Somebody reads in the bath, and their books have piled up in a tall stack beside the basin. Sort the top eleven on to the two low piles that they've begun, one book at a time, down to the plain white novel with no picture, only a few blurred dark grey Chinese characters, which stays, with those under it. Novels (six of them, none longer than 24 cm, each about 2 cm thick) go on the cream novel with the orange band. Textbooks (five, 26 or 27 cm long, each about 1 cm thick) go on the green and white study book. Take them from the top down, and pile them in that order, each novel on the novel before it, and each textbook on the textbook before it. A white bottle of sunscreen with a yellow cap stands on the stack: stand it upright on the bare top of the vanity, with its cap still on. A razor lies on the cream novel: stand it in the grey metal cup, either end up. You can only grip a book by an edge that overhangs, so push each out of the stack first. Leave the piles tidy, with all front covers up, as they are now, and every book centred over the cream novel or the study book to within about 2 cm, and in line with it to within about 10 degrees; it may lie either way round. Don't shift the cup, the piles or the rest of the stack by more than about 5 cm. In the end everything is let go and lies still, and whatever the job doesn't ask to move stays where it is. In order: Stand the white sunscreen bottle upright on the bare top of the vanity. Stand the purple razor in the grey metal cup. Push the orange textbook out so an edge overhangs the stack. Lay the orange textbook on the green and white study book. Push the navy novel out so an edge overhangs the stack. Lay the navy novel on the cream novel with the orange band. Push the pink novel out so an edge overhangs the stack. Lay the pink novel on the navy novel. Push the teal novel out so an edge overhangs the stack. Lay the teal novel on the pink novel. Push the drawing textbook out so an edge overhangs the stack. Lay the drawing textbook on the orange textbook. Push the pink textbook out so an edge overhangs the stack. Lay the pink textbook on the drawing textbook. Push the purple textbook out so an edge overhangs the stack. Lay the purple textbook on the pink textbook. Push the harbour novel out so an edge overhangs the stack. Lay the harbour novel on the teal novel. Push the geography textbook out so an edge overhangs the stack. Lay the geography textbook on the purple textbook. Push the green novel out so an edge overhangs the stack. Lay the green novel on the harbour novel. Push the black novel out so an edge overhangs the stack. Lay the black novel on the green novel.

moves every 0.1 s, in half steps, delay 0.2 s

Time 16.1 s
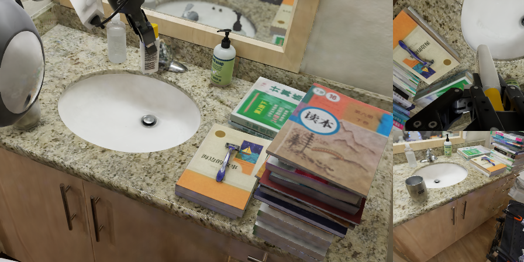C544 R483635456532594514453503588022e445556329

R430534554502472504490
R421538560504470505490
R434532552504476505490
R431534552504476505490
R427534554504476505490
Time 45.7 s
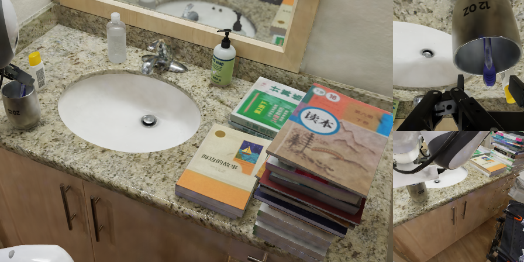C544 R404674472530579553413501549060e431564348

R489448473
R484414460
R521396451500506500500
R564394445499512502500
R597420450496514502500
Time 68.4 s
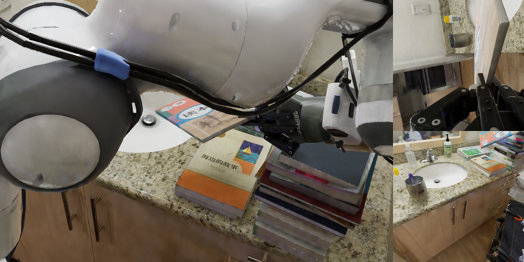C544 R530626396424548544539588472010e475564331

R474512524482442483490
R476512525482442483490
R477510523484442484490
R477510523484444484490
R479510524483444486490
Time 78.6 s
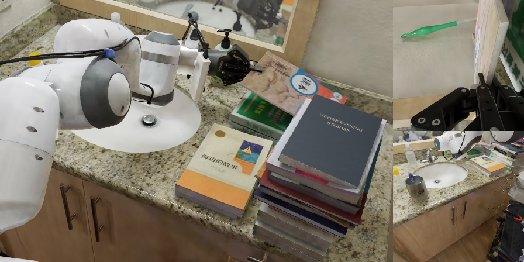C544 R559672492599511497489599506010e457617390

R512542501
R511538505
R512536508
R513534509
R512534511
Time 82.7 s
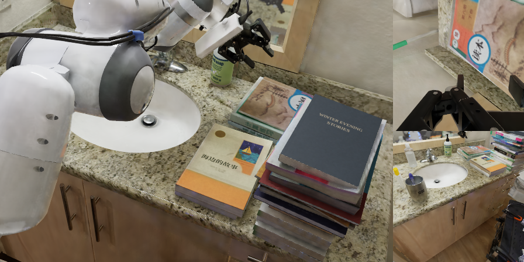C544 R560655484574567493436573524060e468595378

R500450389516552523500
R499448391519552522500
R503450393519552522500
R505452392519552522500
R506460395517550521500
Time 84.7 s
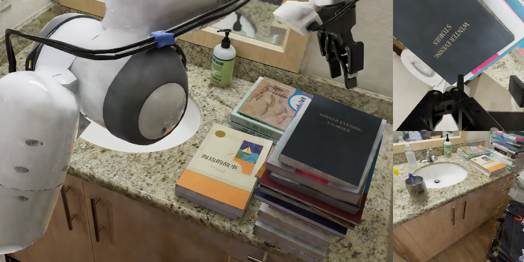C544 R587629426531593479486527595060e482580357

R491502428514540522500
R483502443511532520500
R489502437513534521500
R492502434517538521500
R484504448513532521500
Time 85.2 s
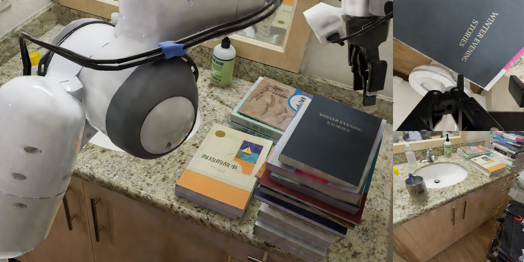C544 R593628414521596483504517598060e486580352

R490502440514534522500
R492502437516538523500
R484504455513530521500
R492506448514534519500
R493510447515538520500
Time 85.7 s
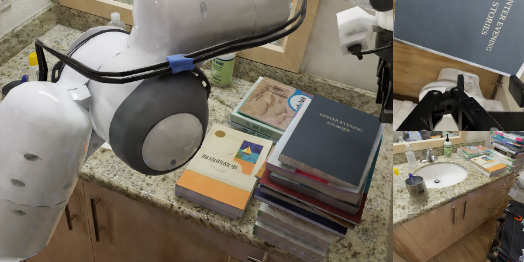C544 R599627402512599490525507597060e490580347

R486512459513530521500
R483528464511526520500
R480542477509522518500
R476552486508520517500
R472552491506516516500
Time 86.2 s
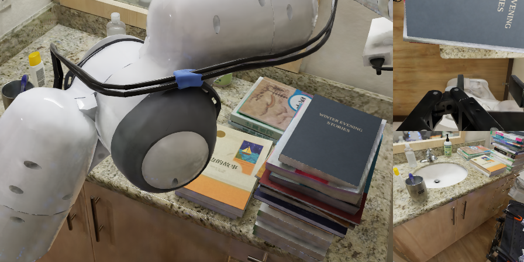C544 R603628392506600497541500591060e493580343

R470550499505510513500
R467544506505506511500
R464540510503504509500
R462536510503502509500
R459534511503502509500
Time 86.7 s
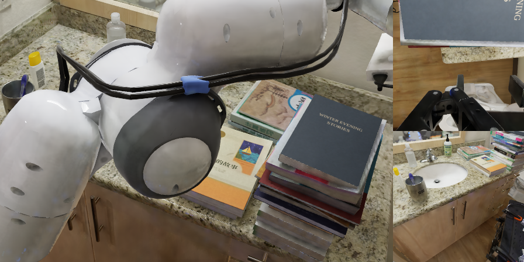C544 R605634390503600499547499588060e494580342

R456532511502502511500
R453532512502502511500
R453526512500502510500
R455520513502502508500
R456514511502502508500
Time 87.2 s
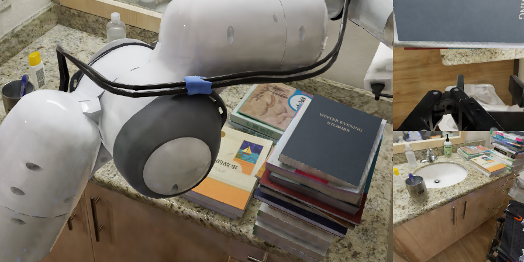C544 R605638390503600499547500588060e494580342

R456512508502502508500
R454510507502502508500
R454510507502502508500
R458512505502500508500
R468514500502500508500
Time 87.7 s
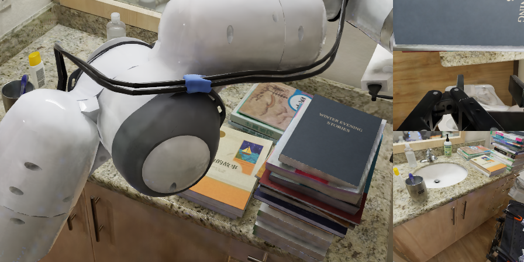C544 R603638391503600499547499588060e493579342

R480518494500500507500
R491518492
R499514494
R503506499
R505500503
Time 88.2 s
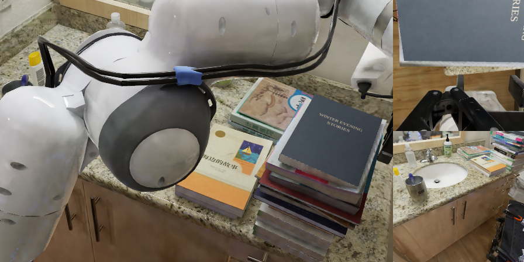C544 R599640391499600500548501588060e490577341

R505498503
R505498503
R505498503
R505498503
R506498502
R506498502
R506498502
R504500501
R504502501
R503502499
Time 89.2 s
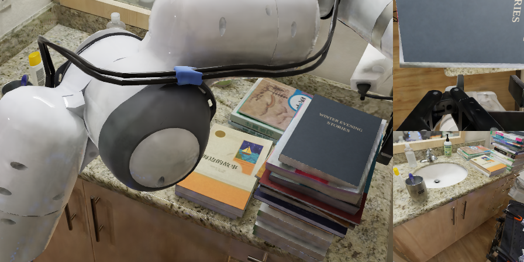C544 R599640392499600500547500588060e490577341

R503502499
hold
hold
hold
hold
hold
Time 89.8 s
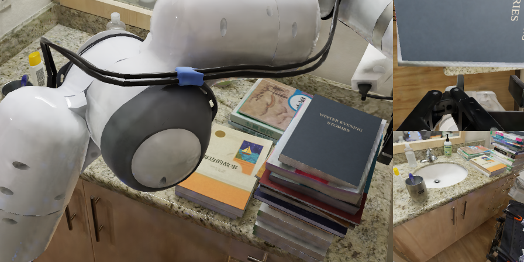C544 R599640392500600500547500588060e491577342

hold
R498514499
R497528498
R496538499
R496544499
R483534508
R471522514
R453508523
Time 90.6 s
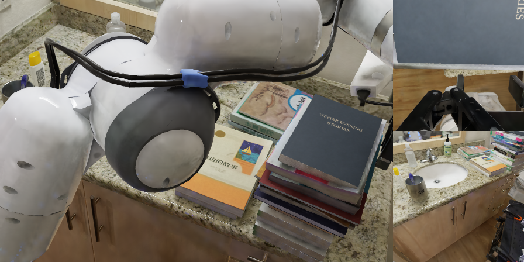C544 R600645391498600499547502588060e491578342

R439500529
R427494530
R420492528
R417494526
R415496525
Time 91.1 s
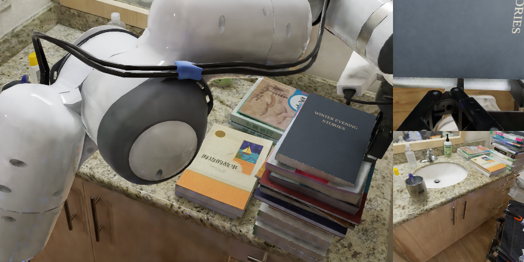C544 R594646397498600500546501589060e488576343

R424498519
R432500514
R451492505
R465484498
R483456489497502498500
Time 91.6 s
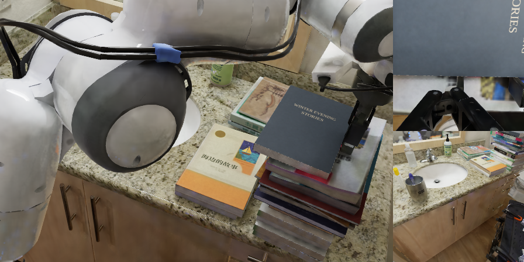C544 R585644402498600500546501589060e482572342

R495432482495500497500
R486432485483488496500
R478440493472478495500
R466460504463468494500
R458478515460464495500
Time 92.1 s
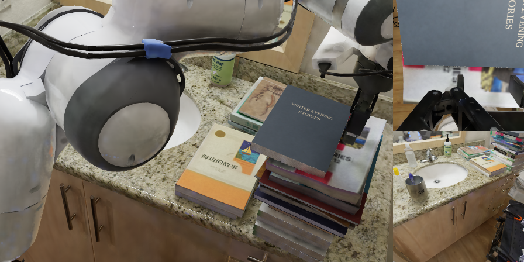C544 R584635400500600496542504591060e481571343

R458490522457462495500
R462496520457460495500
R466496518456460494500
R467494516456460494500
R465490515457460495500
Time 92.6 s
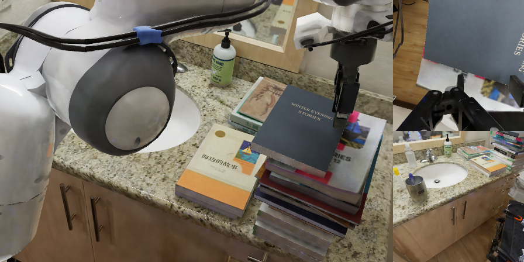C544 R576632403506596472520526594060e478572348

R464488517457460495500
R464486517458460494500
R464486517458460494500
R464488517458460494500
R461490515456458494500
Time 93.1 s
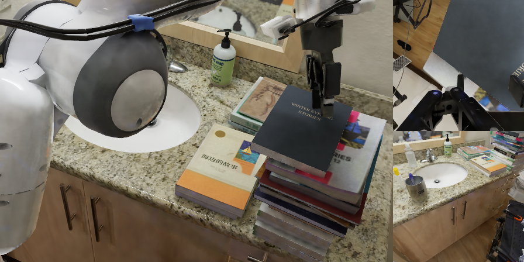C544 R569631407518586452499549587060e474574354

R459494514456458494500
R456494511457458492500
R455496513457458492500
R452496511457458492500
R450496510458458491500
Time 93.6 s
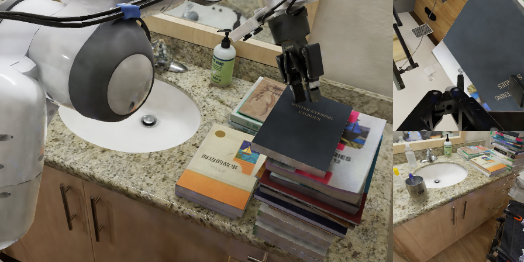C544 R563630412535570438482570569060e468574359

R448494508458458491500
R444494508457458488500
R441496508459458486500
R437502511459458482500
R436506512460458480500
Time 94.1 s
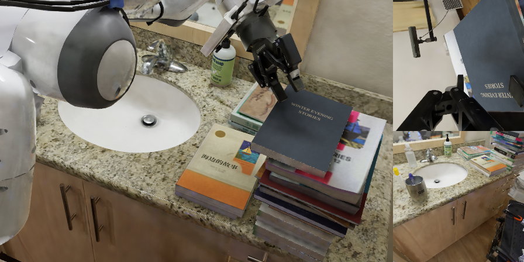C544 R556630416554550432474587543060e462574361

R435516514462460474500
R435522514465460469500
R439536512468460466500
R442546511471460464500
R460560502476464464500
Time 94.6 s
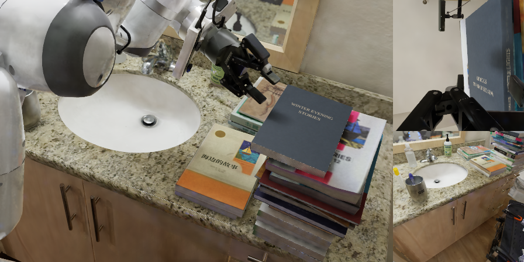C544 R547634421574524437481597515060e455573362

R479572495478466465500
R508554484484474474500
R528534476491482484500
R528512480498486492500
R531500483501488498500
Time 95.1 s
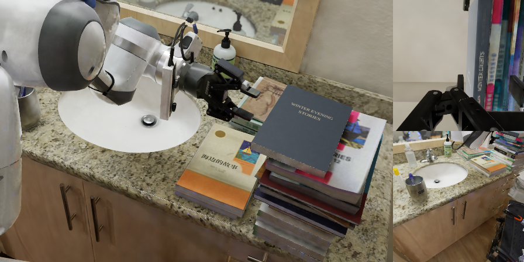C544 R545645420585500447499600498060e453575365

R529500486503488502500
R526502486503488502500
R518504488503488502500
R514504490504488505500
R511504491504488505500
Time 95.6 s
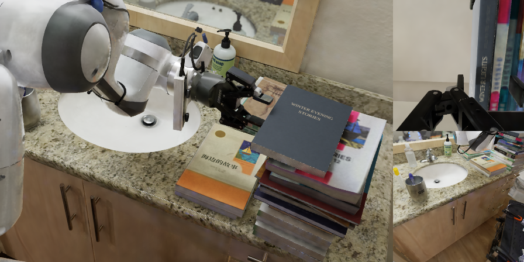C544 R551644417585497447502600497060e454575365

R511504491504488505500
R511504491504488505500
R512506489504488505500
R510506490504488505500
R504506493502486504500
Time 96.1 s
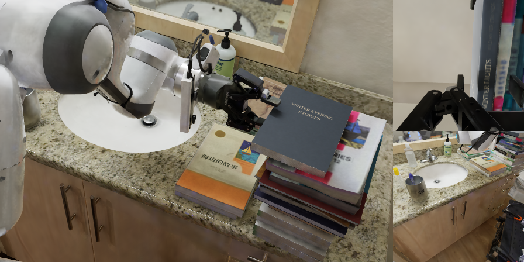C544 R554643415585497447502600498060e455575365

R498506496502486504500
R494506498504488505500
R493506500504488505500
R493506500504488505500
R492506497502490504500
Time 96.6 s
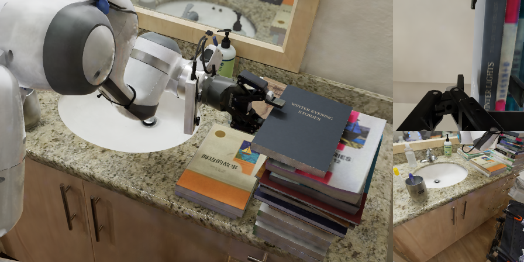C544 R556643415585497448502600498060e456574363

R492506494501492503500
R492508494
R495506497
R498504499
hold
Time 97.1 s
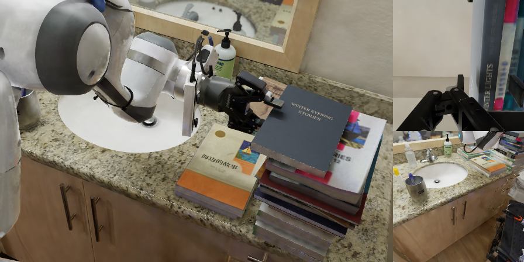C544 R555644414588500452500600499060e455572361

R503500502
R503500502
R503500502
R503500502
R503500502
R502500504
R502500504
R501500506
R501500506
R501500506
R502502504
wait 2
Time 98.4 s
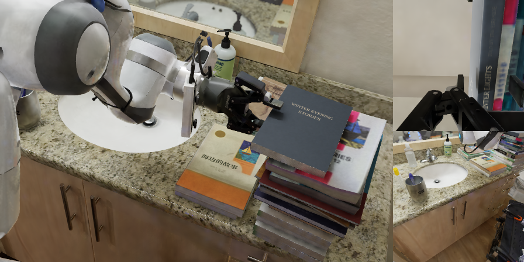C544 R555644414588500452500600499060e455571360

hold
hold
hold
hold
hold
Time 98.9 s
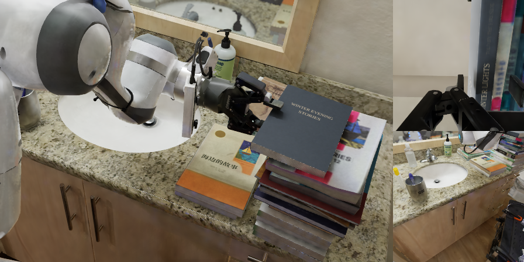C544 R555644415588499452500600499060e455572361

R497498498500502500460
R498498496500502500460
R498498496500502500460
R498498496500502500460
R498498496500502500463
R497500498500502500474
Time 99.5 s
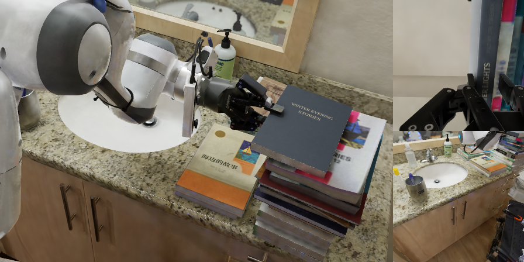C544 R555644415588499452500600499026e455572361

R499504497499500502479
R499504497499500502479
R499504497499500502479
R499504497
R499504497
R499504497
R499504497
R494480498498500499490
R489456502
R463448516
R439438529502498501490
R426434537504496501490
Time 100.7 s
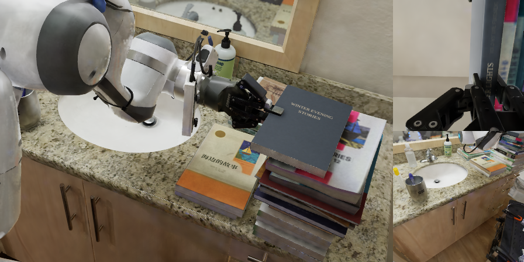C544 R555643415588500452499600498021e454571361

R414408545504494501490
R410384547506496502490
R407368548505496503490
R404360549507498504490
R413410543506498502490
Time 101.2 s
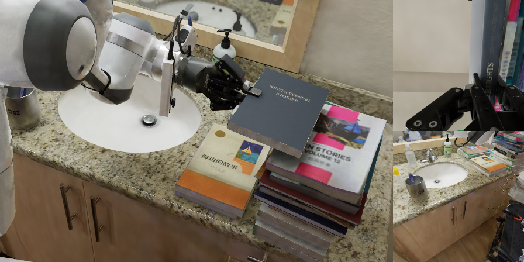C544 R540634423589504454495600499021e450569358

R424464538506498502490
R437508532
R453538526502500497490
R464554524503500495490
R470562523506502492490
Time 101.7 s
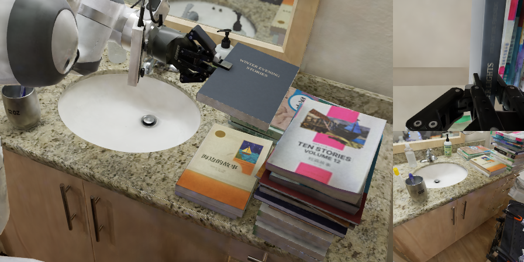C544 R525630430589512457488599501021e446567356

R473566525507500493490
R475566526507500493490
R477568530509500494490
R484540528509498494490
R485540529509498494490
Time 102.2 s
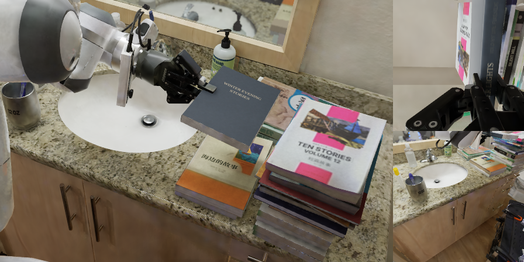C544 R520647431589512456487599500021e445572363

R485544529509498494490
R481556528509498494490
R485538526509498494490
R488546525507498493490
R492552526507498493490
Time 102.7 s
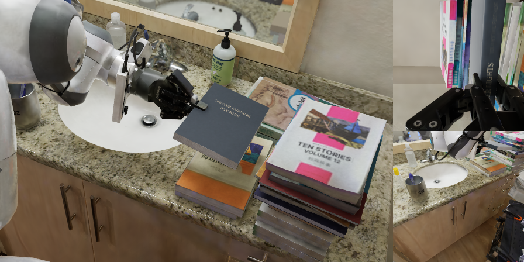C544 R517661433589514456485599501021e445578369

R493552524509500494490
R501558520508500491490
R508556517508500491490
R512542515508498491490
R520532513507500493490
